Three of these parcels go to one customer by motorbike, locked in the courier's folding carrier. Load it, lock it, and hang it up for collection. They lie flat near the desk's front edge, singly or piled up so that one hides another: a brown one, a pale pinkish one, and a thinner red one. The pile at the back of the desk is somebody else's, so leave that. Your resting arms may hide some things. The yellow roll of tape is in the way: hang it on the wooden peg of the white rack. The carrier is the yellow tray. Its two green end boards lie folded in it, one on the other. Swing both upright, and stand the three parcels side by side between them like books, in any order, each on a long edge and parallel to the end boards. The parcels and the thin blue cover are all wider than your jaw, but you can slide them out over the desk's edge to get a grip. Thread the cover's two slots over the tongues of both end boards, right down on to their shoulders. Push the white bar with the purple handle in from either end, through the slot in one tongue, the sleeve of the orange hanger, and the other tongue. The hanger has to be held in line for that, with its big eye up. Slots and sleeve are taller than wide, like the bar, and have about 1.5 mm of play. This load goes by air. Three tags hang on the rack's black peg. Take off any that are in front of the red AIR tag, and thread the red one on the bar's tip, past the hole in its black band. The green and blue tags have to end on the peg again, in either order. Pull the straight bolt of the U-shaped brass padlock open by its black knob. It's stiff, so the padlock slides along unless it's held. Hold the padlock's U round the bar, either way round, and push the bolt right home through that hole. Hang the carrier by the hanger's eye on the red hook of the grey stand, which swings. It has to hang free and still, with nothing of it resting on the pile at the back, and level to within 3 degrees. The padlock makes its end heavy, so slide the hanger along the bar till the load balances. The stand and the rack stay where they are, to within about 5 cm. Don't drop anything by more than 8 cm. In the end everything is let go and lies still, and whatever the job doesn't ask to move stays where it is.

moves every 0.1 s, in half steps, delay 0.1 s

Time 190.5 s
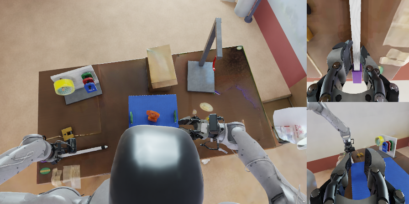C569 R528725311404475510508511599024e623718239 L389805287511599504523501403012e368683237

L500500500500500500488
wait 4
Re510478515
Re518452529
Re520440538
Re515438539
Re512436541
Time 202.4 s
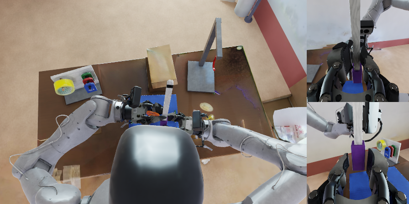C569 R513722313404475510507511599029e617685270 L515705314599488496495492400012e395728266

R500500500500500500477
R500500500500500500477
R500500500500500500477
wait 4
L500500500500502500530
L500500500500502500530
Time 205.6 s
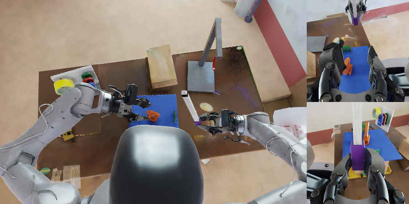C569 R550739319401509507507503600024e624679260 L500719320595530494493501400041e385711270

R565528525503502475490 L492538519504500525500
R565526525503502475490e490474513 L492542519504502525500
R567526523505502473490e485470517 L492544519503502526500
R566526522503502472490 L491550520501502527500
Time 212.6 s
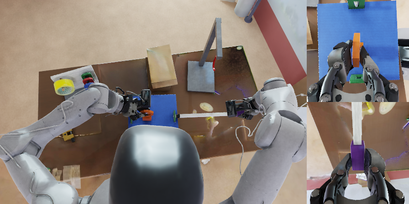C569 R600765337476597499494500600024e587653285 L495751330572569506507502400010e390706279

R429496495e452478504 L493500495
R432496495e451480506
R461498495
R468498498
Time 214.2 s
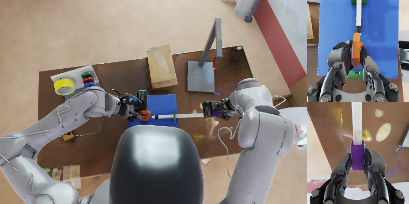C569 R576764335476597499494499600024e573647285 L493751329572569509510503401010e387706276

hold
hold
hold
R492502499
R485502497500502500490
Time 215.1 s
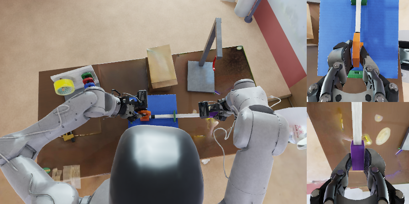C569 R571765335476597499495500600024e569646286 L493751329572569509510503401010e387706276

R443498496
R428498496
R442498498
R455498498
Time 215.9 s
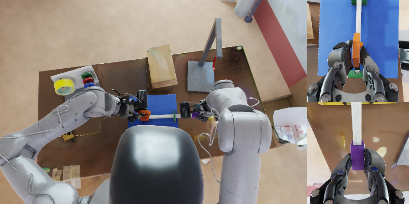C569 R552765333475597499495499600024e557644285 L493751329572569509510503401010e387706276

R448500495
R453498496e498496497
R459498497e509496498
R462498497
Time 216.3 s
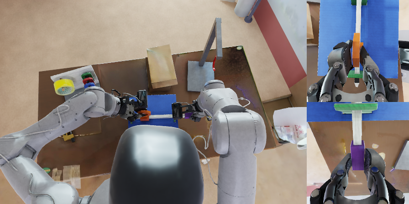C569 R544765333477597499495499600024e554643284 L493751329572569509510503401010e387706276

R468498498
R475498497
R479500499e513498500
R482500499e518500501
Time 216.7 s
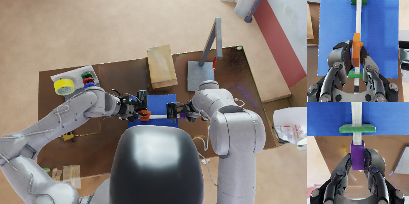C569 R538765332476597499495499600024e554643284 L493751329572569509510503401010e387706276

R479498499
R480500498
R482500499
R487500500
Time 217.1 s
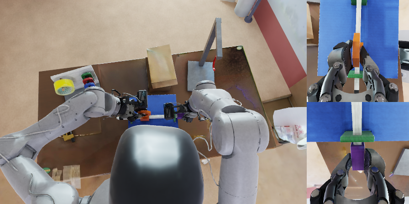C569 R536765332476597499495499600024e555643284 L493751329572569509510503401010e387706276

R492500499e511500501
R496500498e514500502
R496500498
R496500498
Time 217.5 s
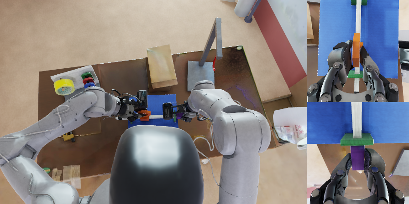C569 R535765332476597500495499600024e556643284 L493751329572569509510503401010e387706276

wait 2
L500500500500500500540
L500500500500500500540
L500500500500500500540
L500500500500500500534
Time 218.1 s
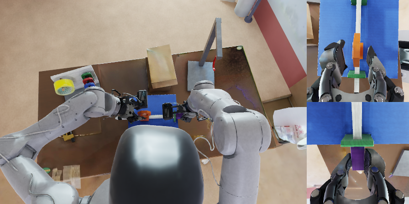C569 R534765332476597499495499600024e556643284 L494751329572569509510503401044e387706276

L500500500500500500521
L500500500500500500510
hold
hold
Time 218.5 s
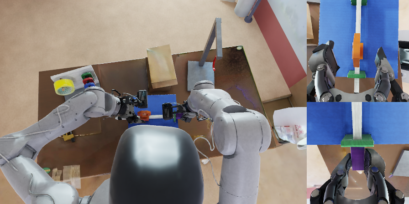C569 R534765332476597499495499600024e556643284 L494751329572569509510503401071e386705275

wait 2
L466470502502496503500
L432442501505492503500
L430452517518480506500
L445480523525474509500
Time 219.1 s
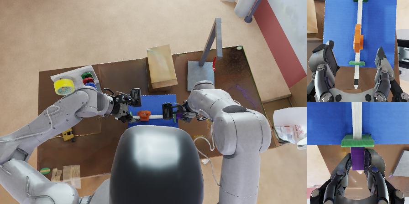C569 R534765332476597499495499600024e556643284 L486745330570569515515506401071e382701271

L460498517523474510500
L463506521523472510500
L469506519523474510500
L468508518521474511500
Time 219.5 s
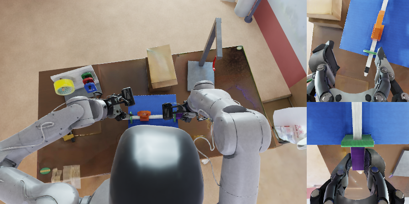C569 R534765332476597499495499600024e556643284 L476743336558568545536528411071e376697264

L468510518521474511500
L470510516521476511500
L470510516523476510500
L470510516523474510500
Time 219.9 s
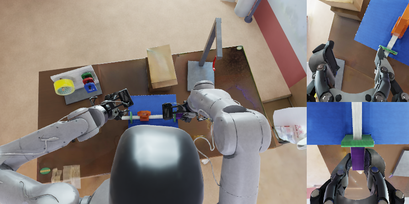C569 R534765332476597499495499600024e556643284 L470744341544563564548544424071e375697261

L468514515521474511500
L472512517521476511500
L472512517521476511500
L472512517523474510500
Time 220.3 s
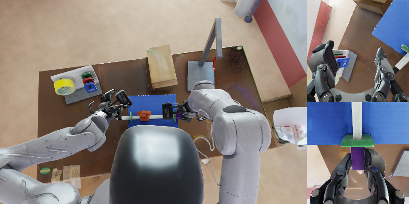C569 R534765332476597499495499600024e556643284 L463745345525552582557560444071e377701262

L468514518522474508500e521544507
L466518519519472508500
L461518521518470504500
L463518521517470502500
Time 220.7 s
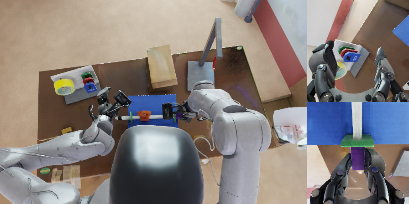C569 R534765332476597499495499600024e556643284 L456746350505538593562571468071e381709264

L459520522516468500500
L461520521516468498500
L458522521509466493500e534556491
L459524519507468487500e535560483
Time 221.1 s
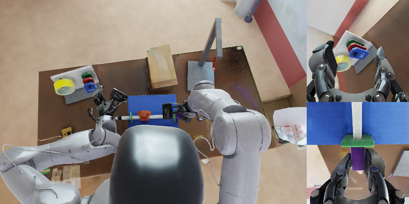C569 R534765332476597499495499600024e556643284 L448748355483526595568573492071e387717266

L457524516504470479500
L459526512499472476500
L465520510496474472500e521534481
L469520509494478469500e520538471
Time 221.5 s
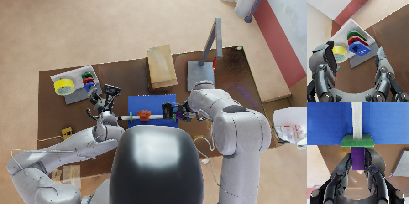C569 R534765332476597499495499600024e556643284 L441752358468528590578561509071e392725264

L471522505490480467500
L472518504491482469500
L475514504492484468500e513526474
L474516503492484468500e521534465
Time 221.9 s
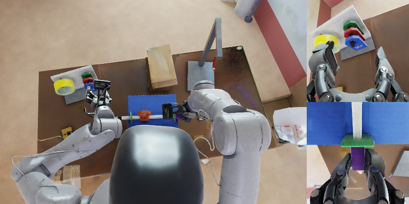C569 R534765332476597499495499600024e556643284 L436756359465542584589543516071e394730260

L474520500491482466500
L476518501491482466500
L482510504495488481500e525528477
L484508502496490485500e534534475
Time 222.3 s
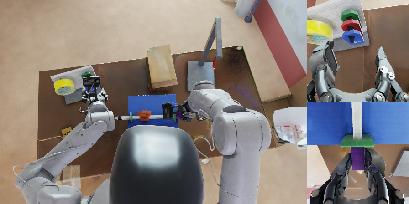C569 R534765332476597499495499600024e556643284 L432759360467554577594523524071e397734256

L488518497493488478500
L482514499494488479500
L483510501495488481500e536528481
L483512501495490481500e545534480
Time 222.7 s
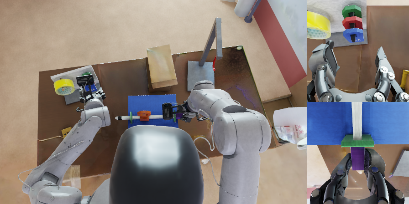C569 R534765332476597499495499600024e556643284 L430761360470562573595510530071e403740252

L484516500494488479500
L486512501496490485500
L493506501498494494500e522512495
L497502500e519510495
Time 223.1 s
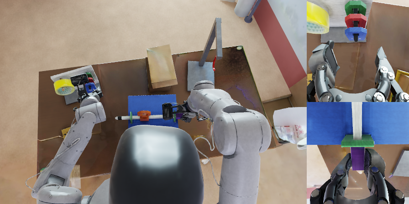C569 R534765332476597499495499600024e556643284 L428762360473566570594501535071e408743250

L500504497
L496504498
L497504500
hold
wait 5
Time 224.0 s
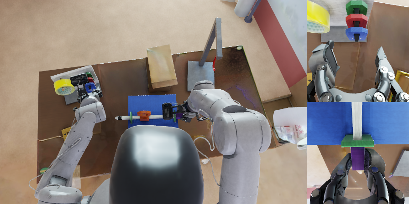C569 R534765332476597499495499600024e556643284 L428763360472567569593501536071e411744250

hold
L493520513
L489538524
L487542523
L491528517e533514497
L492518516e536514500
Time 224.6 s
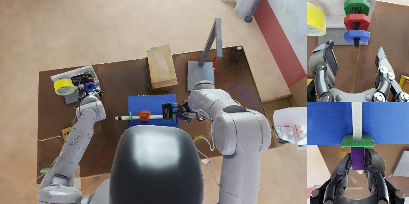C569 R534765332476597499495499600024e556643284 L426769364472567569593502535071e413745250

L494520515
L491518515
L494510515
L494506512
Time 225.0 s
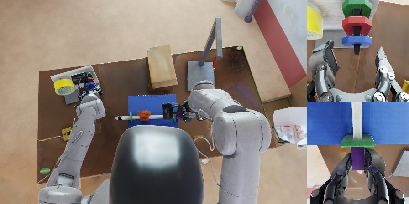C569 R534765332476597499495499600024e556643284 L425773367472567569593502536071e417747250

L496506511
L496508511e515504503
L496508511e515504503
L496506508
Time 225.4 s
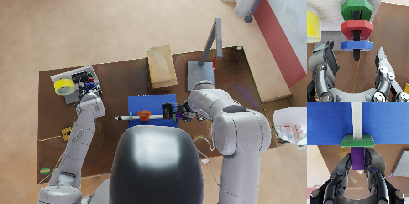C569 R534765332476597499495499600024e556643284 L424775369472567569593502536071e419747251

L498500504
hold
hold
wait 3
L500498500502500499460
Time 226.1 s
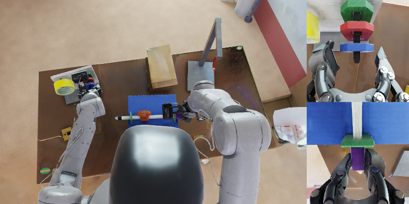C569 R534765332476597499495499600024e556643284 L424776370472567569593502536071e420747252

L500498500502500499460
L500500500500500500460
L499502498498500501460
L500502500500500500460
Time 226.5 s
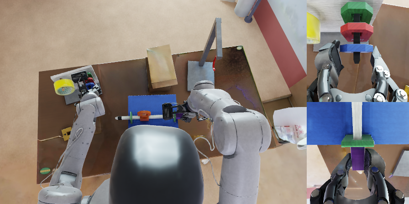C569 R534765332476597499495499600024e556643284 L423775370473567569593501536053e420747252

L500502500500500500460
hold
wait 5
L509496473501502502490
L519490447503502500490
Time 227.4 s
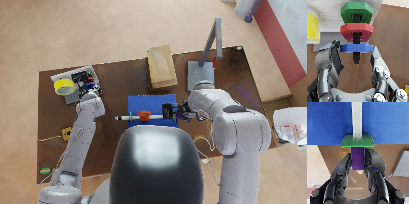C569 R534765332476597499495499600024e556643284 L424775369472566569593501536053e419747251

L535498444502510499490
L541506455500516500490
L546516481500524500490
L552520505500534500490
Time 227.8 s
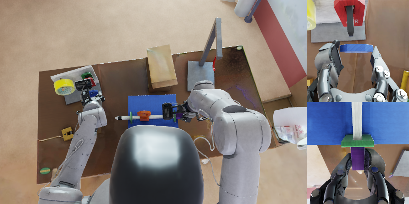C569 R534765332476597499495499600024e556643284 L431775360479566572596501528053e418748243

L547522514500534500490
L542524515500532500490
L538522516501528502490
L533520520501524502490
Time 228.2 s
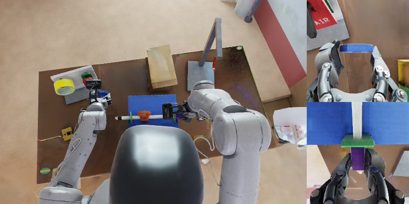C569 R534765332476597499495499600024e556643284 L441780362497566575600501504053e416748242

L528532526500518500490
L520536528500512500490
L517534525500508500490
L515526522
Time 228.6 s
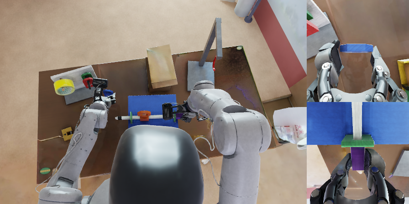C569 R534765332476597499495499600024e556643284 L446788368506566575600501491053e416747246

L510512513502504499490
L507510509
L502514509
L502516509
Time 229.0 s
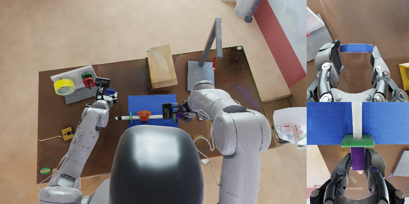C569 R534765332476597499495499600024e556643284 L447791370507565575599501489053e417747248

L503512508
L503510508
L505512506
L505512506
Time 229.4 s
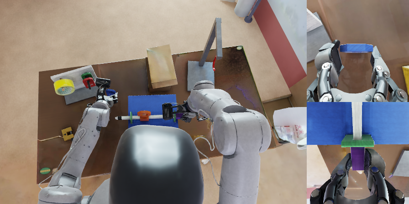C569 R534765332476597499495499600024e556643284 L447794371507565575599501489053e418748249

L505506506
L502504503
L502504499
L502504499
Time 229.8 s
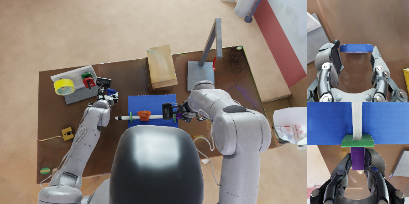C569 R534765332476597499495499600024e556643284 L447794372507565576599501489053e419748250

L502504499
L502504499
L502504499
L503504498
L502504496
L502502496
L500502497
L500504497
L502504496
L502502496
L500502497497500500519
L500504497497500500519
L502502499500500500516
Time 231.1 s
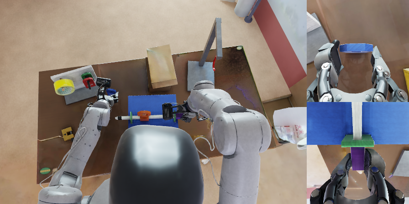C569 R534765332476597499495499600024e556643284 L447795372507566575599501489061e419748250

L501496502
L503496500
hold
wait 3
L497472480
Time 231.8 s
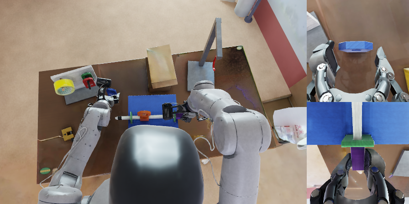C569 R534765332476597499495499600024e556643284 L448795371507566575599501489070e419748249

L494446457499498498500
L476438453498488491500
L464440457498480484500
L453450466496476482500
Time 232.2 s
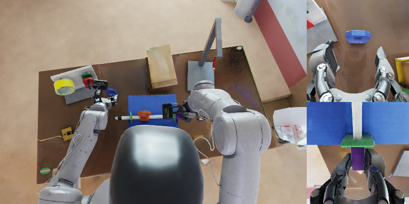C569 R534765332476597499495499600024e556643284 L444784363506567574600494497070e416748242

L452454472498474481500
L449456484496472485500
L448456493496470488500
L449456523500472503500
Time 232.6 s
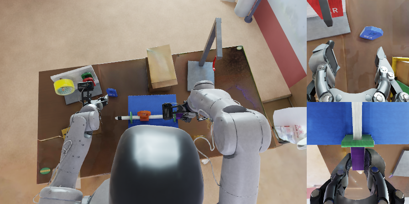C569 R534765332476597499495499600024e556643284 L435777358499569572598485516070e415748239

L451460544501474514500
L463472557501480520500
L472482555501484520500
L480488546500488516500
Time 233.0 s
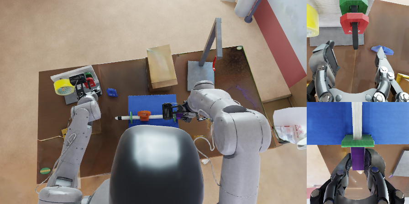C569 R534765332476597499495499600024e556643284 L425771366479568570594495533070e416747248

L487502536499494508500
L491510527
L492514522
L494510518
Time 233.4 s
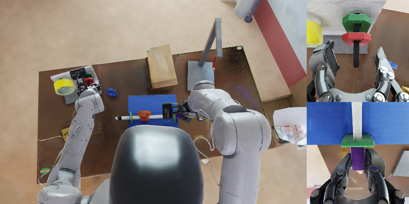C569 R534765332476597499495499600024e556643284 L423772372473567569593500537070e418746255

L494508515
L494506515501500502500
L493506513
L494506512
